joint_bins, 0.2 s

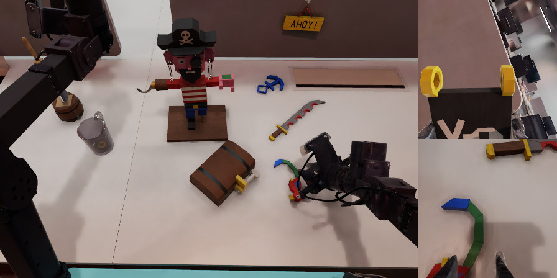R joints -4 70 31 -12 -24 -30, 301 -255 50, 56 37 -74, 56 -83 0, 28. L joints -11 111 103 0 -49 -72, 571 326 326, 77 62 -14, 37 -25 90, 56. Camera -21 -14 690, 54 2 -84, 2 -100 -1

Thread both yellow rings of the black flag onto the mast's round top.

128 128 128 128 128 128 78 131 127 121 146 117 113 43
